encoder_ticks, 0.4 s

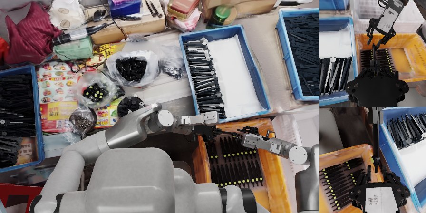R joints -66 50 49 -111 12 -19 58, 249 -373 84, 44 55 -71, 90 -24 37, 27. L joints -35 4 69 -97 -27 43 -24, 255 -275 129, -5 -88 -48, -100 2 6, 5. Camera 25 -38 1141, 32 -2 -95, -3 -100 1
1298,2619,2603,789,2184,1829,2706,27,1655,2096,2830,946,1746,2537,1771,5

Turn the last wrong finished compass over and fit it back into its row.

1296,2620,2603,789,2186,1828,2704,28,1916,1924,2570,957,1417,2816,2141,0
